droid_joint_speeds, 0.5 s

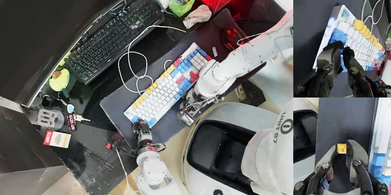R joints -66 -53 32 -102 -61 -16 56, 297 -55 24, 15 42 -90, 95 -32 1, 15. L joints 60 -60 -34 -75 -10 6 -20, 444 63 41, 46 -65 -61, 8 -65 76, 0. Camera 379 167 1120, 7 -19 -98, -92 -39 0

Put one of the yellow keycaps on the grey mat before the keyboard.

[0.00, -0.01, 0.00, 0.02, -0.01, -0.01, -0.01, 1.00, 0.00, 0.00, 0.00, 0.00, 0.00, 0.00, 0.00, 1.00]
